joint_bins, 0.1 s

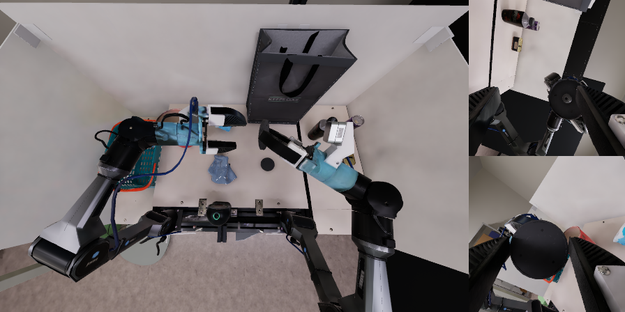R joints -11 54 -53 86 65 -31, 251 -106 397, 57 82 -4, 48 -37 -80, 74. L joints -19 83 -76 -76 64 -16, 271 -30 352, 11 -97 -22, 24 -19 95, 93. Camera 110 -25 690, 28 0 -96, 1 -100 0

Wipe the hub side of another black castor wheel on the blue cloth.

134 128 128 121 125 127 148 129 129 127 139 131 129 255
